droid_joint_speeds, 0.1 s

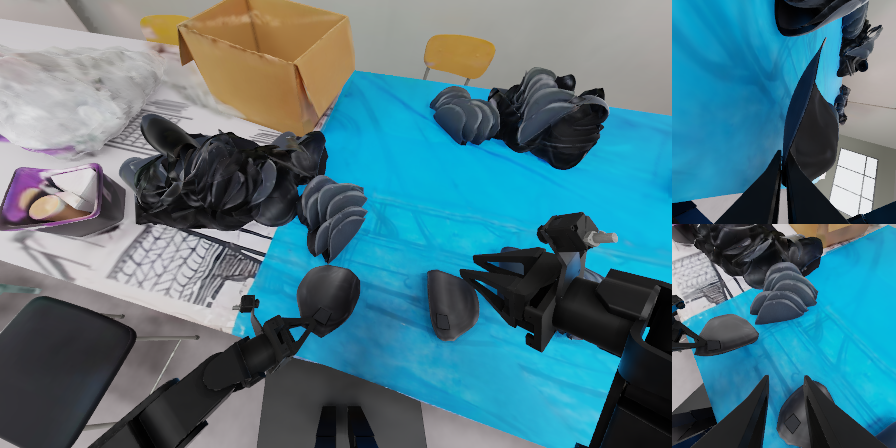R joints 19 11 -22 -149 -55 29 90, 316 -167 271, 60 51 -62, 64 -76 -1, 29. L joints -31 -35 -31 123 93 16 -14, 266 76 79, 49 -73 -47, 27 -39 88, 4. Torso joints 42. Base. Camera 216 25 569, 50 0 -87, 0 -100 0

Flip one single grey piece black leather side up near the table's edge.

[0.00, 0.00, 0.00, 0.00, 0.00, 0.00, 0.00, 0.71, -0.17, 0.26, 0.06, -0.18, -0.21, -0.04, 0.26, 1.00, 0.000, 0.000, 0.000, 0.00]
